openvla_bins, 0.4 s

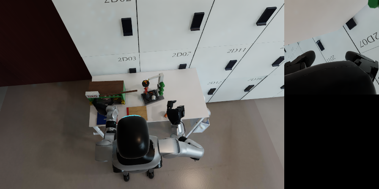R 219 66 1036, 48 -53 70, -62 -77 -16, 58, tips -18 50 129, -20 117 126, -50 44 58. L -257 22 1139, 1 -74 67, -99 6 9, 90, tips 19 32 123, 19 135 132, 46 41 54. Camera 1085, -2 -46 -89

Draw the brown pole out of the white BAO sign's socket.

128 128 128 128 128 128 168 128 128 128 128 128 128 128 128 128 130 153 107 127 129 140 137 127 131 129 128 126 128 128 128 128
